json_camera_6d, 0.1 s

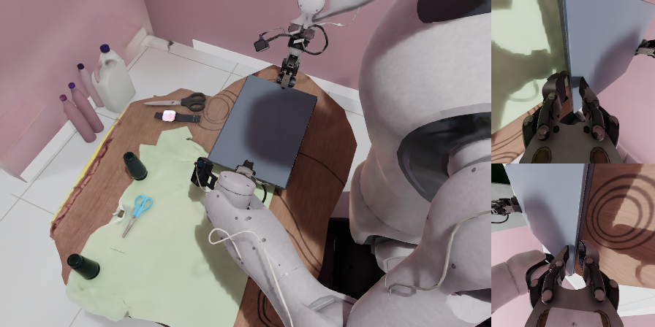R 119 -241 1066, -29 90 32, 13 -29 95, 18. L 1 25 929, 13 -20 97, 34 -91 -23, 20. Camera 905, 0 -51 -86
{"right": {"position": [0.119, -0.241, 1.066], "rotation": [-0.947, -0.318, 0.034, 0.132, -0.293, 0.947], "gripper": 0.018}, "left": {"position": [0.001, 0.025, 0.929], "rotation": [-0.933, -0.355, 0.050, 0.336, -0.914, -0.227], "gripper": 0.020}}

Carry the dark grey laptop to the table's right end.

{"right": {"position": [0.131, -0.259, 1.073], "rotation": [-0.946, -0.323, 0.017, 0.108, -0.267, 0.958], "gripper": 0.004}, "left": {"position": [0.027, -0.023, 0.942], "rotation": [-0.922, -0.385, 0.048, 0.358, -0.891, -0.280], "gripper": 0.007}}
